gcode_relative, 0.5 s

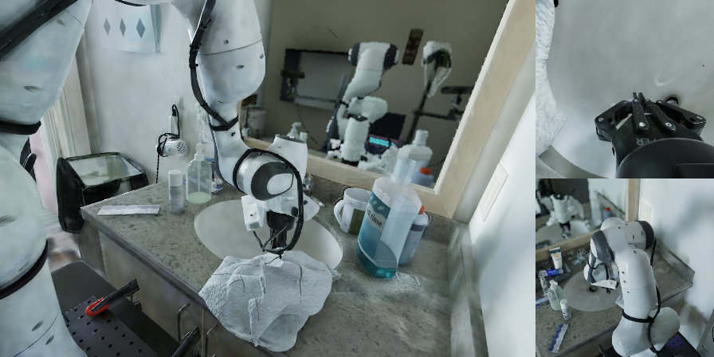R 494 -129 -80, -1 -2 -100, 76 65 -3, 8. Camera -35 -369 403, 80 45 -39, 53 -84 11

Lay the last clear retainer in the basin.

G91 G1 X0.7 Y1.6 Z-15.5 A0.2 B0.2 C-0.4 S0.0
